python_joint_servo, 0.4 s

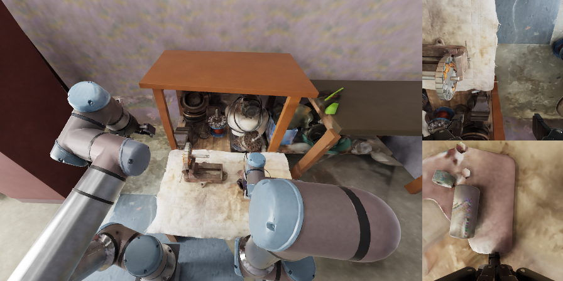R joints 85 -91 144 -143 -89 214, 338 -149 13, -1 3 -100, -63 -78 -2, 0. L joints 73 -127 112 -103 -80 -16, 372 330 422, 49 2 -87, -3 100 1, 88. Camera -114 20 895, 70 3 -71, 4 -100 -1
right.servo_j([1.486, -1.592, 2.513, -2.489, -1.548, 3.741])
right.gripper.move(0.000)
left.servo_j([1.269, -2.216, 1.958, -1.789, -1.402, -0.275])
left.gripper.move(0.088)

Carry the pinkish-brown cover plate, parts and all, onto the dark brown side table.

right.servo_j([1.473, -1.589, 2.510, -2.487, -1.548, 3.689])
